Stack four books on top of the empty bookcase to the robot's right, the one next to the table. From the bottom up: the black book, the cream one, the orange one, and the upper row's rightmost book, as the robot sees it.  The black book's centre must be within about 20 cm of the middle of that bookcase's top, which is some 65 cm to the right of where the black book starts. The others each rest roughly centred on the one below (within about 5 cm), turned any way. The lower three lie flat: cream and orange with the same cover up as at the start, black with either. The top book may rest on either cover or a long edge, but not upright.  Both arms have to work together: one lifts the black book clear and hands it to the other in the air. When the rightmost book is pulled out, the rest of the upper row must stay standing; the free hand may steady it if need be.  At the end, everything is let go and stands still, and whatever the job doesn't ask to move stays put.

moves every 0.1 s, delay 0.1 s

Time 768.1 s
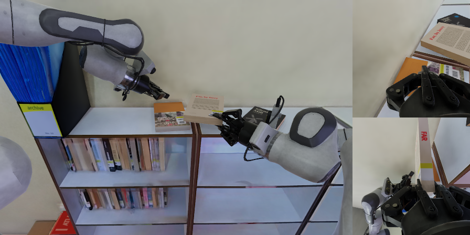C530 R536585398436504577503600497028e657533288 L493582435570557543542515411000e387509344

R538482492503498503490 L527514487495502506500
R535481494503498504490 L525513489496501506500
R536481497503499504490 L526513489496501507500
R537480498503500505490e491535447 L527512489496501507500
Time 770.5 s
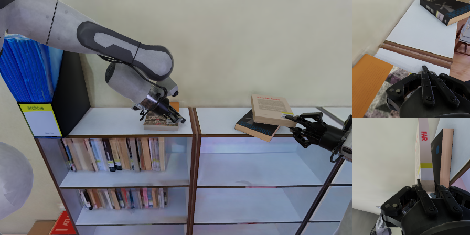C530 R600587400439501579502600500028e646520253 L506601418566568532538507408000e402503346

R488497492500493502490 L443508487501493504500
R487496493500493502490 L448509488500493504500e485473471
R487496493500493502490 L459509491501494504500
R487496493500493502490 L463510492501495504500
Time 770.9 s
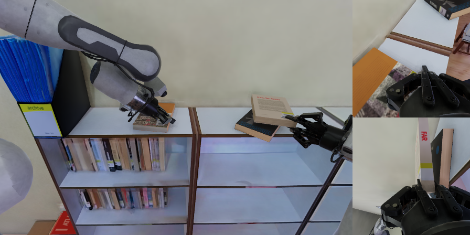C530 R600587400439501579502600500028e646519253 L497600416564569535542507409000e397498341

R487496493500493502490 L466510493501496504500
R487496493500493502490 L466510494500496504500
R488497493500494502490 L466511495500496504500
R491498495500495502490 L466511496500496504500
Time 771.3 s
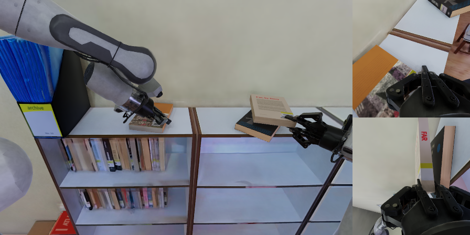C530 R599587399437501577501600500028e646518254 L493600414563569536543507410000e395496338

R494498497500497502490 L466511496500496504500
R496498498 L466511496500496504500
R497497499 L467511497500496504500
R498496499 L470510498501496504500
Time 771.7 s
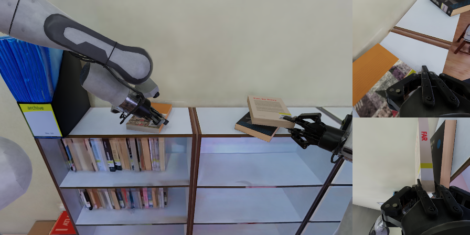C530 R598587399435501576501600499028e646516255 L491600413563569536544507411000e394496337

R498496499 L472511498501496504500
R498496499 L474511499501497504500
R498496499 L475510499500497504500
R498496499 L475510500500497504500
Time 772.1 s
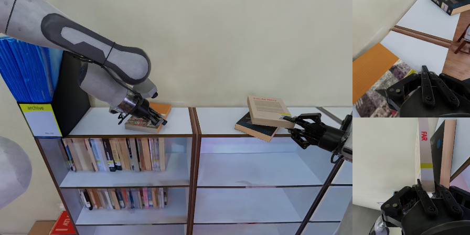C530 R598587398435501576501600499028e646516255 L490600413562569537545507411000e393495336

R498496500 L476510500500497504500
R499497500 L476510500500497504500
L476510500500497504500
L476510500500497504500
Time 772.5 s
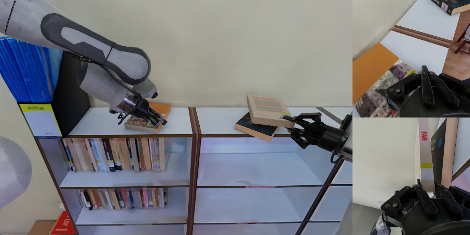C530 R597587398435500576500600500028e646516255 L490600413562569537545507411000e393495336

L476510500500497504500
L477510500500497504500
L479510501500497504500
R500500500 L500500500500500500500
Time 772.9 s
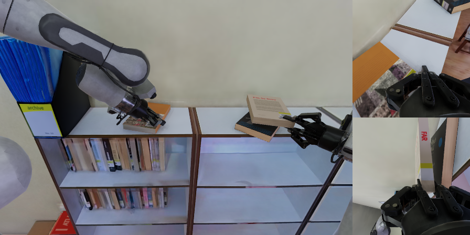C530 R597587398434500576500600500028e646516255 L488601413561570537545508411000e393494335

L500500500
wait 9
R499514502
R498529503
R498527503
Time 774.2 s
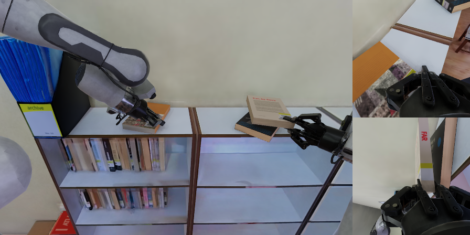C530 R597590398434501575500600499028e646517256 L488601412561570537545508411000e393494335

R498522505
R498515506
R500509505502501499526
R501507504501501498526
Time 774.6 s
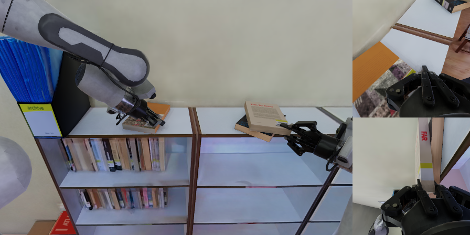C530 R596595398434499575498600500028e649521258 L488601412561570537545508411000e393494335

R501507502500501498526
R501508501499501497519
R501509501499501497509
R501509500499500497500
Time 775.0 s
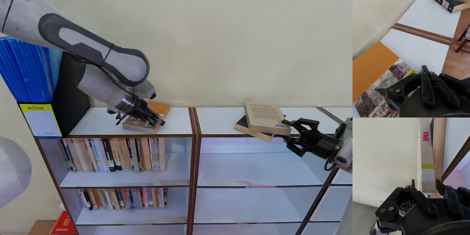C530 R596594399434498575497600501054e649523258 L488601412561570537545508411000e393494335

R501509500499500497500
R501510500499501497500
R501510500498501497500
R501510500498501497500
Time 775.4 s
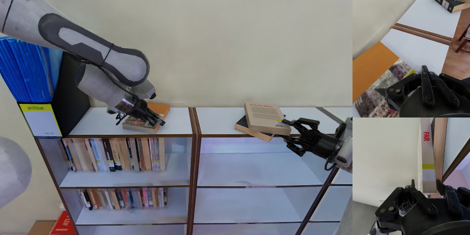C530 R596594399434497575497600502054e649523258 L488601412561570537545508411000e393494335

R501511500498501497500
R501511500498501497500
R509511488498501497500 L502489498
R518511475498501497500 L504479495
R520510472498501497500 L505476495
R526511464497501497500 L511467494
R526511458496501497500 L517461492
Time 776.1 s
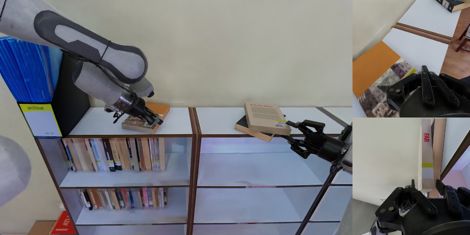C530 R600594395434495575497600504054e648522255 L485599412560571537545508411000e392493333

R520511462495500497500 L520464492
R511497470494498497500 L510472502501497498500
R501482477493496497500 L499481512501494497500
R494473483493495496500 L491487519501492497500
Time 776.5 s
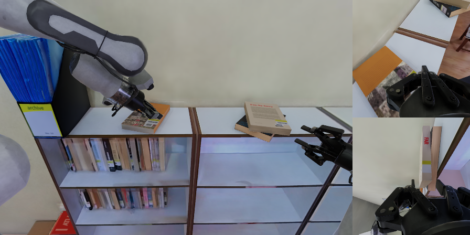C530 R607590386434492575496600507054e642516248 L484592412559571539546510412000e391491330

R487472486491494496500 L486489526502491496500
R483476487489494498500 L483491533503490495500
R483485489488495499500 L489489532503490494500
R477495494485496502500 L489488536504490494500
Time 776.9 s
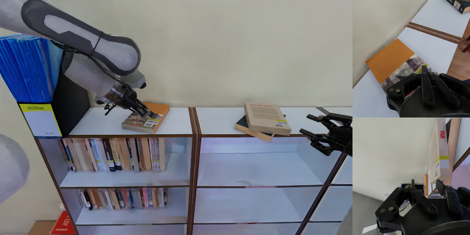C530 R604578384429494570495600504054e636507246 L474594419554571545554511417000e390490328

R471503500482497505500 L489487538504490494500
R471507503482499506500 L493487535504491495500
R467512506481499507500 L491487536504490495500
R465516509479499508500 L489487538504489495500
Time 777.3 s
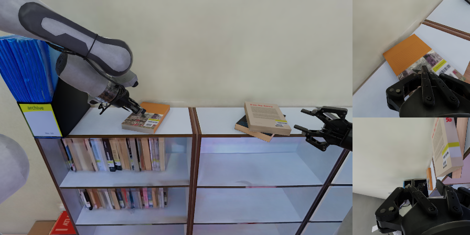C530 R597575383426496567489599494054e633503248 L466594426551570550561512422000e390490328

R468519509480500506500 L493487535504491495500
R465520511478499506500e498478532 L492488537504490495500
R464520511477499507500e498478535 L492488539504490495500e517496506
R468520510479499506500 L496488537504491495500
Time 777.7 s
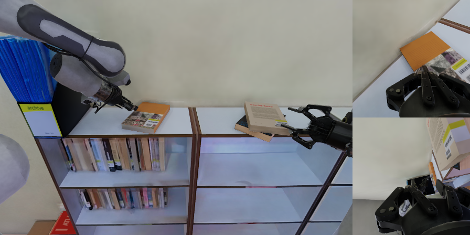C530 R586575386423496564477595478054e635500254 L455595435546567558570513429000e390489328

R464523509479499505500 L496492537504492496500
R460524509479500505500 L496496537505492497500
R468523507482501503500 L502496531504494497500
R464524505484501501500 L509509524504496497500
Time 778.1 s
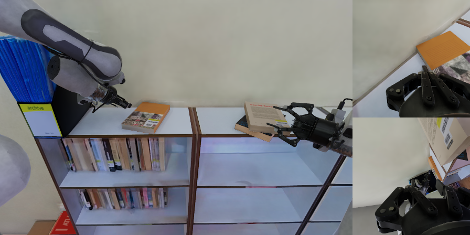C530 R577576389422497562470589466054e636499260 L448596442541566563575514436000e393489329

R462525504486501500500e504494529 L517520518503498496500
R467524503488502499500e504495526 L520520514502499496500e516508518
R462525501491502497500 L523512511502500496500
R459527500494504495500 L525503510502500496500
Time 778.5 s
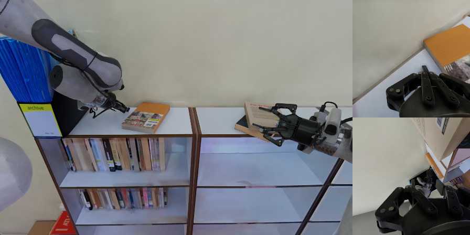C530 R566578391421499561466584457054e639499267 L445603445539566565577515438000e397489332

R462526499496504495500 L525498510502500496500
R458526496499504493500 L532498504501502497500
R457527495501505492500 L539498500501503498500
R459528493502505491500 L543498497500504499500
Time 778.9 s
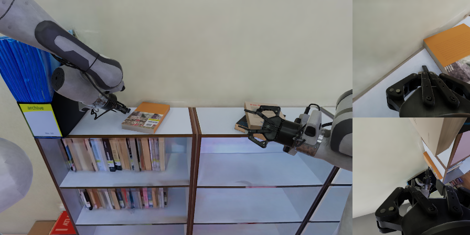C530 R555581392422500563466584458054e643501275 L446604445540565565577514438000e398489333

R456531491503505490500 L546498494500504499500
R454532489505505489500 L546498491499505500500
R455533488505505488500 L544498489499504500500
R453534486506505487500 L544499487498504500500
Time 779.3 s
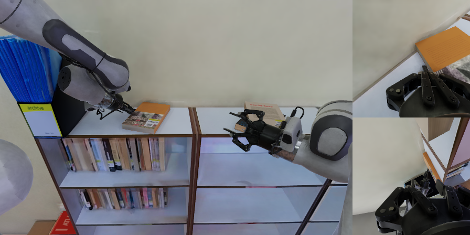C530 R543585393426499567469589467054e647508285 L453604444541565563576514436000e402489333

R452532486507505487500 L545499486498505500500
R454531487507505486500e504526554 L546499485498505501500
R453531487507504486500e501529556 L547499484498505501500
R453531488507504486500 L548498483498505501500e518499504
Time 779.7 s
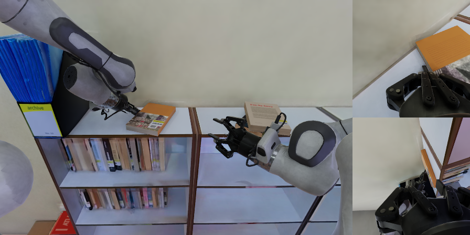C530 R529590391430498571475594478054e649514300 L459604441542567561574514434000e405488334

R454531489507504486500 L548498483498505500500e517499504
R452531488507503486500 L547498483497505500500
R452530488506501486500 L545498484498505500500
R454528488506500487500e487539550 L544498485498505500500
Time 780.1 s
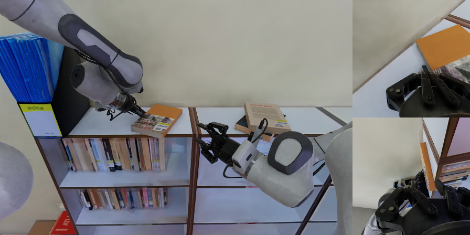C530 R515595390434496575484598491054e647522317 L466604437542569558572514432000e409487334

R465525490503499488500e491534535 L540498487498505500500
R470522491502497490500 L534498490499504500500
R476519492501496491500 L528497493
R478517492501495491500 L525497495
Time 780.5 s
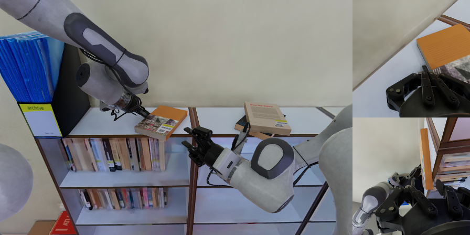C530 R507597389433495574489599497054e644529327 L470604435543570557570514430000e410487334

R479516491500494491500 L524497496
R479516489500494491500 L524497496
R481516489499494491500 L524497496
R481515488499494492500 L524497496
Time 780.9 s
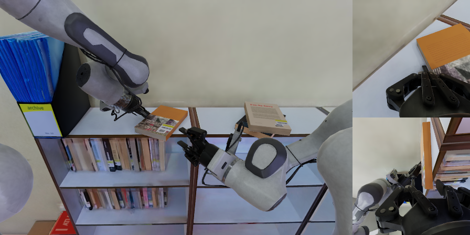C530 R502598390432494573492600501054e642531331 L470604435543570557570514430000e411487334

R482515488498494492500e495507509 L524497496
R482514488498494492500e496508508 L522497496
R485514489498495492500 L516498499
R487513489498495493500 L508498501
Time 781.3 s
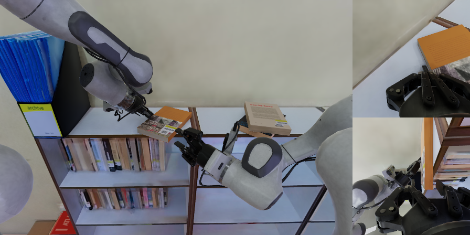C530 R499599390430494571494600502054e640532334 L476604433545570556569513428000e412486334

R489512489497496493500 L501499504
R490512488497496494500 L499499504
R491511488497496494500 L499499504
R491511488497496494500 L499499504
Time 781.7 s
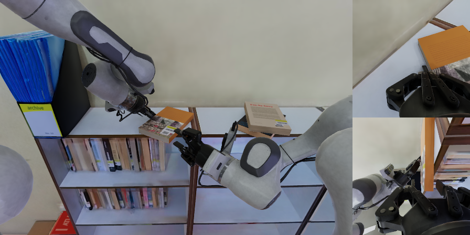C530 R499599390430494571495600503054e640533334 L476604433545570555568513428000e413486334

R491511488497496494500 L499499504
R491511488497496494500 L499499505
R491511488497496494500 L499499505
R491511488497496494500 L499499504
R492509489497496495500 L499500503
R494506492498497496500 L499500503
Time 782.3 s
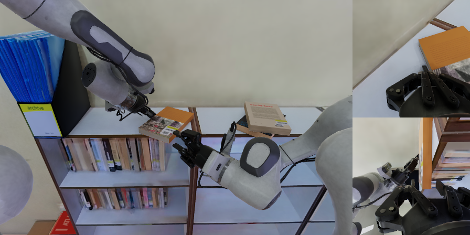C530 R498600388428498570498600501054e640533334 L476603433545570556569513428000e413486334

R497503496499498498500 L499500503
R499502497 L499500503
R500502498 L499500503
R500502498 L499500503
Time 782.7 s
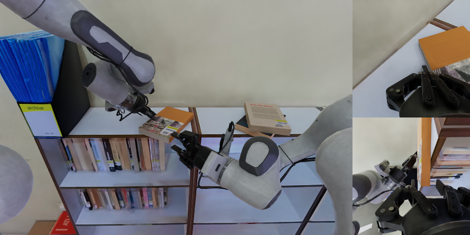C530 R497601387427499569499600500054e640533335 L476603433545570556569513428000e413486334

R500502498 L499500503
R500502498 L500501502
R500502498
L500502500
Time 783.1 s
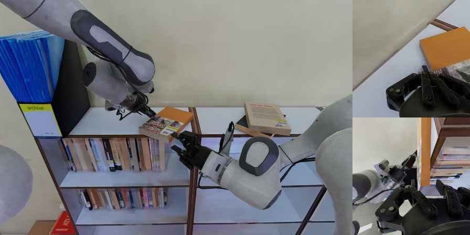C530 R497601387427500568499600500054e640533335 L476603434544570556569513429000e413486334

L501502500
L501502500
L501502500
L501502500
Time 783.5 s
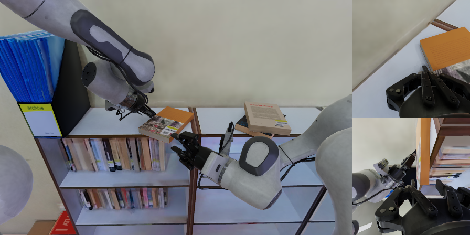C530 R496602387427500568500600500054e639533335 L476603434544570556569513429000e413486334

R491500511 L498491502
R482500521 L496480504
R472500529 L492471504
R465501533 L488466503
R471501524 L481468499
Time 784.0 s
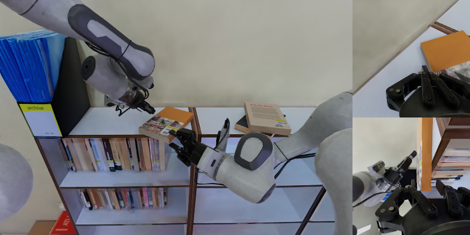C530 R493601392428500569500600500054e637534338 L475598434544571556569513429000e411486333

R480502515 L476472495
R491503507 L474475491
R498503503 L473477487
R501502501500501500460 L482487488
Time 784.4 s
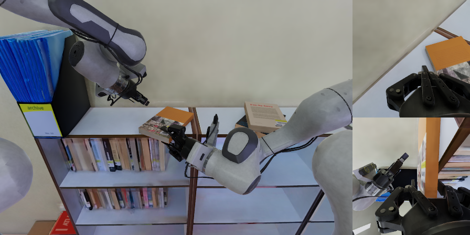C530 R487601397426500568500600500054e631535344 L468588434543571556570513430000e404484329

R501502501500501500460 L490494491
R501501500500501500460 L498501493
R501501500500501500460 L503503493500503500500
R501501500500501501468 L504503494
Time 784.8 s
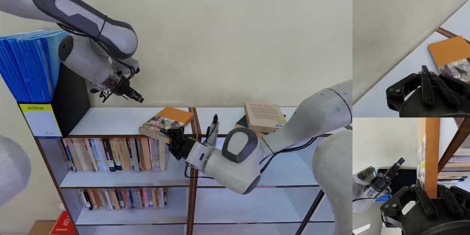C530 R487601397427501568501600500028e631535344 L464585433543570556571512430000e399484326

R501501500500501501475 L502502495
R501501500500500501475 L502502495
R501501500500500501475 L501502496
L501502496
L501502496
L501502496
L501502496
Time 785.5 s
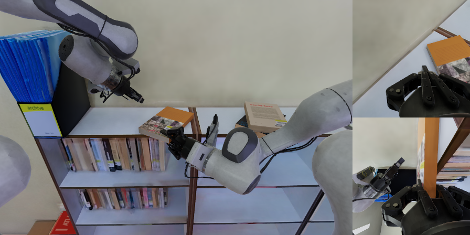C530 R487602397427501568501600500025e631535344 L465585432543571556570512430000e399484326

R506486500 L501502496
R512472499 L499502497
R516462498e520481474 L499501499
R526456498501502501490e526475464
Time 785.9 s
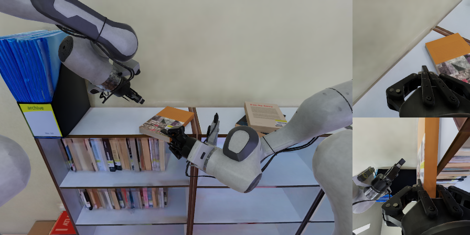C530 R488600398426501568501600499025e633535342 L465586431544571555568513428000e398484326

R534456496
R536463494
R541469492501502499490 L504501486503499494540
R543473491 L507503472507499490540
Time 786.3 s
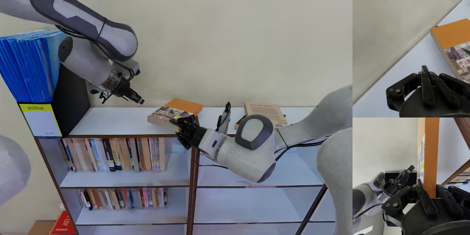C530 R499589399428500570499600499025e643532330 L465586430545570555569513428003e396484324

R542475490 L508506461509499487539
R542476490502500499490 L506509454511498486529
R542476489e517476443 L504510451511498487520e498477453
R540477489503500499490e515481444 L504510451511498488511e503479456
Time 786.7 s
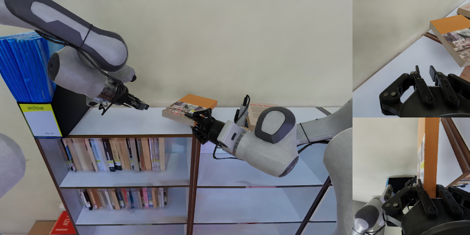C530 R513584400430501572499600498025e650528315 L470586419556557560569508428040e391481316

R540477489 L505513451511497489500
R541477489 L506515452511497489500
R538478489502500500490 L505516456510497489500
R538480490 L504519461509496490500
